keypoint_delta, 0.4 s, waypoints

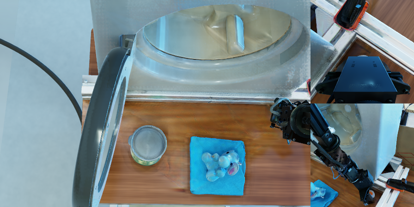R 333 806 254, 37 90 24, 58 -2 -81, 30. Camera 829, 7 94 33, 100 -8 0

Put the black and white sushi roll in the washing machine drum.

R498492496516501474481502523
